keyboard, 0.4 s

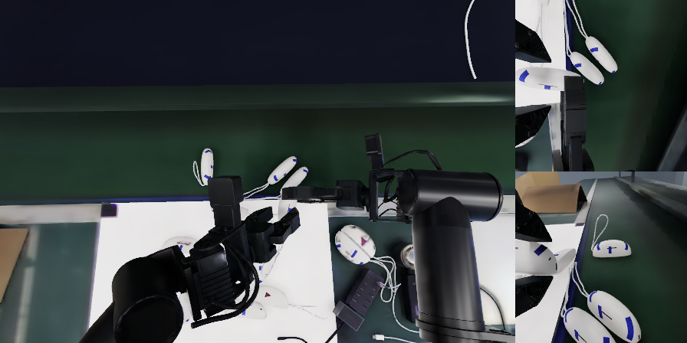R 89 649 78, -87 50 6, 50 87 -4, 40. L 65 612 34, 49 78 39, 86 -51 -7, 52. Camera 752, 2 98 20, 100 -2 0

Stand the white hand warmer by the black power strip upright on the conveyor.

R> a1 r1 x10 L> d10 f30 w10 i1 e6
